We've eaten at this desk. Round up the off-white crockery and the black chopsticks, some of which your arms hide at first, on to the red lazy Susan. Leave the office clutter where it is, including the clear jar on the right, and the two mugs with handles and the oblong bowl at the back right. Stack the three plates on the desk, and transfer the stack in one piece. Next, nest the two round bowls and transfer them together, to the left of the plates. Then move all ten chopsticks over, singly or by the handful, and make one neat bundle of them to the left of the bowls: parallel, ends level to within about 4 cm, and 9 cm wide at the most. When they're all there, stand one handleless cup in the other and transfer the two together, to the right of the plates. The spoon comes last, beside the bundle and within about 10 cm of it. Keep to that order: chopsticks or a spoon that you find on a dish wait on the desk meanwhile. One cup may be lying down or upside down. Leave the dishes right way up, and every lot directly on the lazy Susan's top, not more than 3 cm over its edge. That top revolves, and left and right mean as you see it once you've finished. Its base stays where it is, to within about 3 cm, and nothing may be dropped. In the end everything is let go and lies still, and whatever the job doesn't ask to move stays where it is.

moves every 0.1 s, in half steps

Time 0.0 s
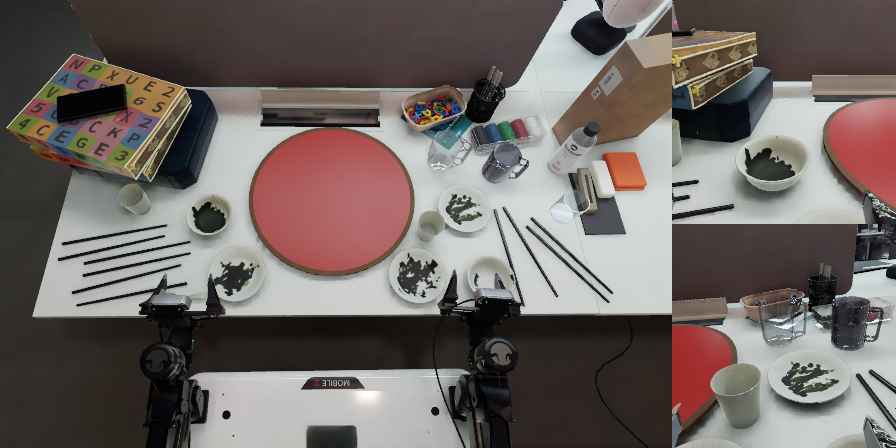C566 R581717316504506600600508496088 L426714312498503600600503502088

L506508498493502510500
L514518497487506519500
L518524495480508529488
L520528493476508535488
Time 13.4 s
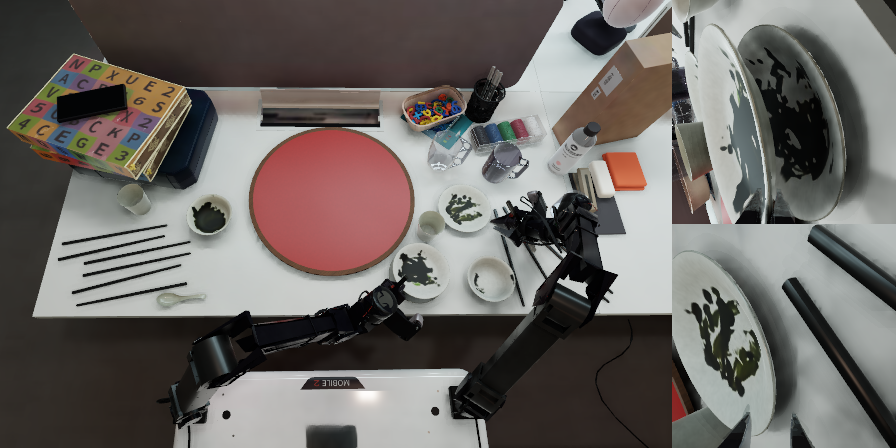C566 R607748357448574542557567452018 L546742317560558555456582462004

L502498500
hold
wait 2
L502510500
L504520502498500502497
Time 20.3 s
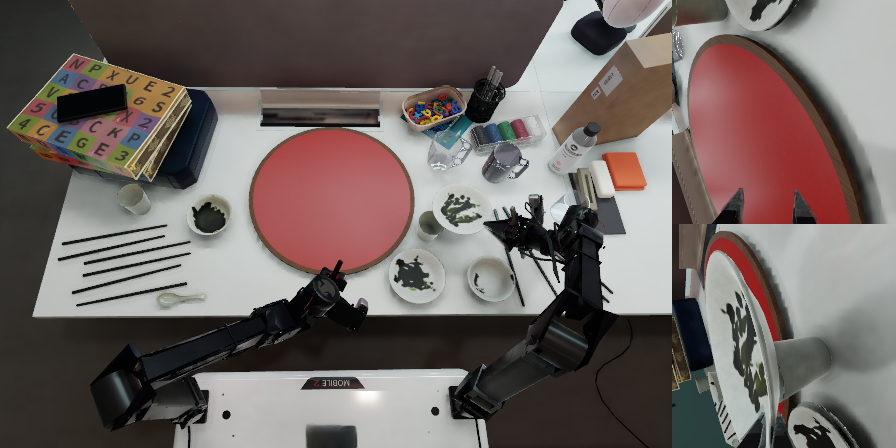C566 R592726346435555553542583464003 L507728317542568560464573442022

R457500446 L429500520488480503500
R459506446498502498497 L427502520488480501500
R459508444 L427502520490482501500
R461510446 L427502520490482503500
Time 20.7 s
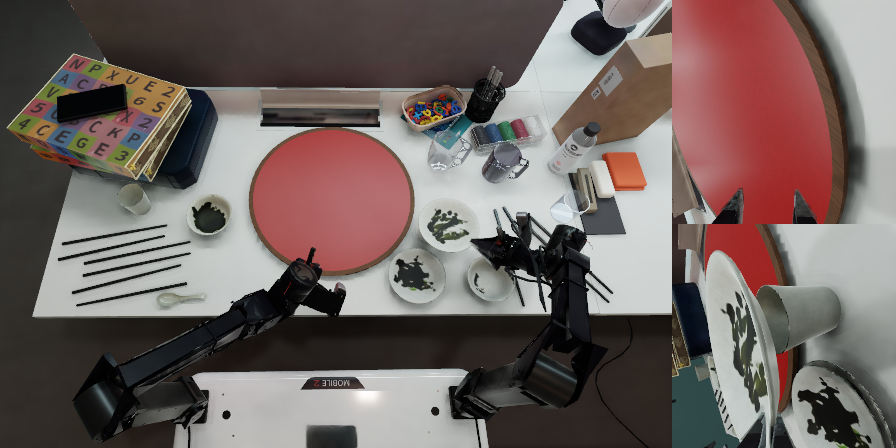C566 R583725336435555553542584464003 L494728322533572560471569434022

R461512446 L429502520488482503500
R463518446 L429502520488482503505
R465522448496502496497 L429500518490482501505
R469526454494502496497 L437496519492482502500
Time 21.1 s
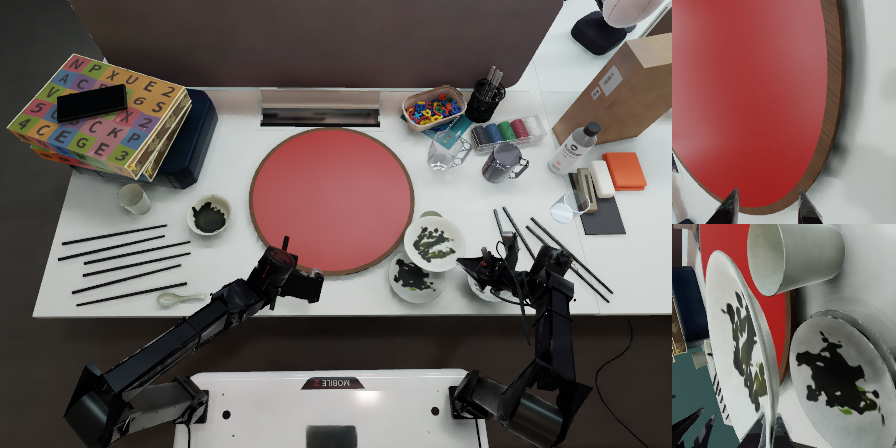C566 R573726323435555553541584465003 L478728327522578559480563425026

R472526458496502494497 L443498517492484502500
R480528467496502494497 L451500513492488502500
R485528473496502496497 L457496512492490500500
R491530479 L465496510494492500500
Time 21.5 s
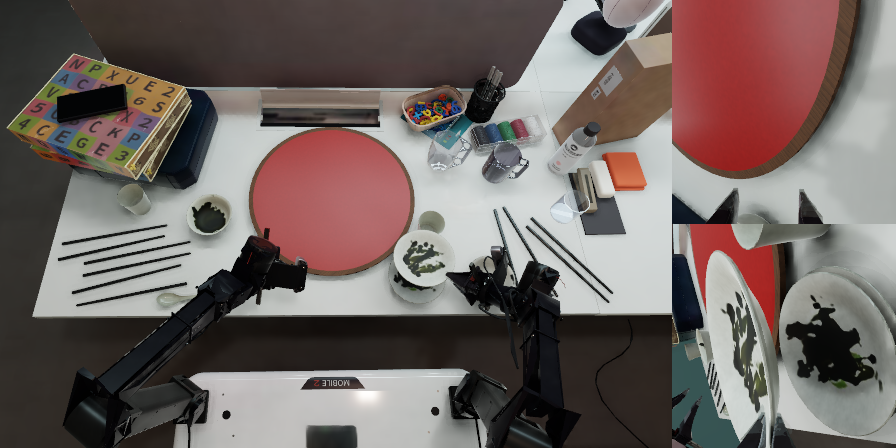C566 R568730316435555552542583464003 L468729329515581557487559420026

R493530484498504496497 L469496508496494500500
R498530492498504496497 L476496507496496500500
R504530498498502494497 L480494507498496500500
R508528502498502494497 L484496505498498500500
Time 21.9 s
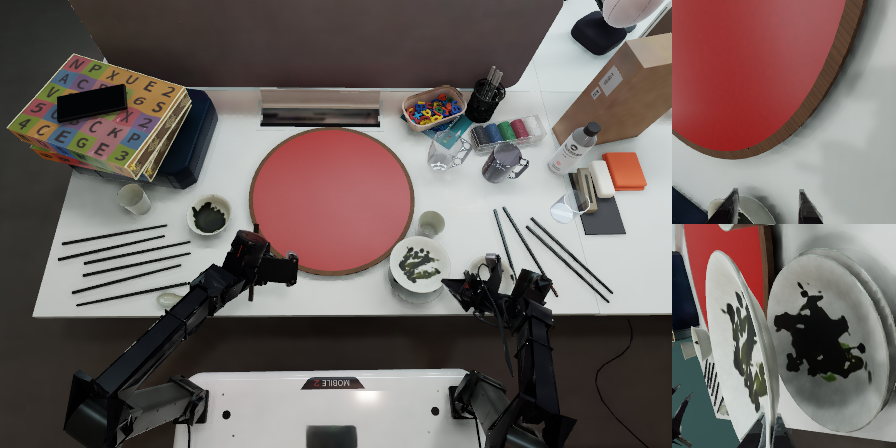C566 R566733314435555552542584464003 L463729331512582556491557418026

R508528502496502494497 L486496505498498500500
R508528504 L488496505498498500500
R508526504 L488496505
R508526502 L488498503498498502500
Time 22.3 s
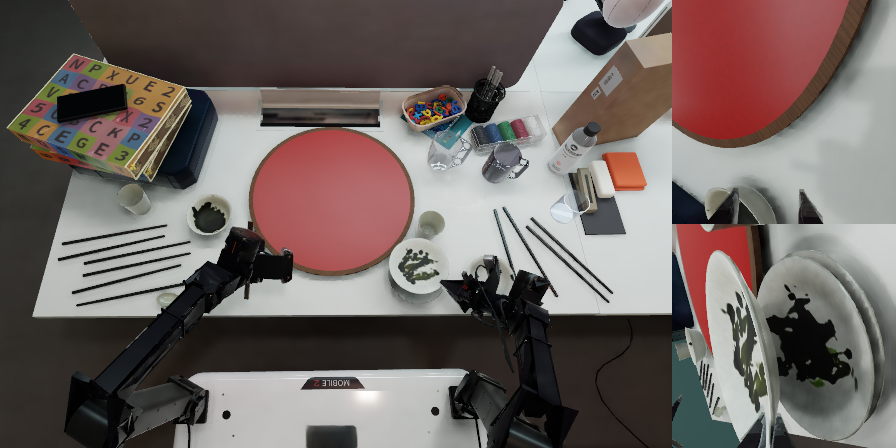C566 R567736314435556552542583464003 L460729332510583555493556418026

R506526502 L488498503
R506526502 L488498505498498500500
R508524502 L488498505
R508518502 L496498502
